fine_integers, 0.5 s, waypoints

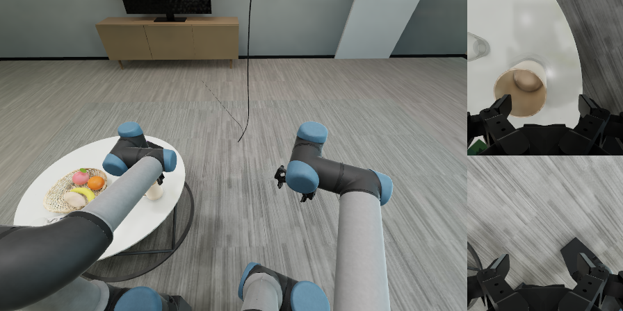R 323 -248 252, -1 -1 -100, -67 -74 1, 85. L 483 330 144, 0 -1 -100, -50 -87 1, 84. Camera -90 -20 881, 70 -2 -72, -3 -100 0
32263,-24809,25175,29203,-11301,-104,8498,48267,33001,14427,30278,-8034,-35,8441

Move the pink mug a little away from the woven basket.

32256,-24806,25163,29203,-11301,-108,8498,48042,33023,9847,30310,-8043,-32,3582
